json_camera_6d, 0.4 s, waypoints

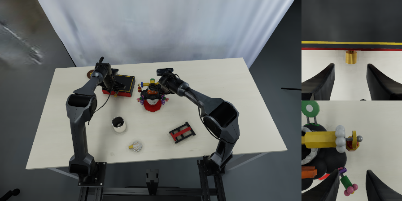R 86 -53 920, 7 14 99, 100 -4 -7, 32. L -225 -57 1042, 3 44 90, 99 13 -9, 38. Camera 934, -1 -53 -85
{"right": {"position": [0.086, -0.053, 0.920], "rotation": [-0.032, -0.989, 0.142, 0.997, -0.042, -0.070], "gripper": 0.032}, "left": {"position": [-0.225, -0.057, 1.042], "rotation": [0.156, -0.890, 0.428, 0.987, 0.128, -0.092], "gripper": 0.038}}

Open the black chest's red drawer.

{"right": {"position": [0.086, -0.055, 0.913], "rotation": [-0.030, -0.989, 0.146, 0.997, -0.040, -0.065], "gripper": 0.032}, "left": {"position": [-0.225, -0.054, 1.045], "rotation": [0.156, -0.886, 0.437, 0.987, 0.128, -0.094], "gripper": 0.038}}
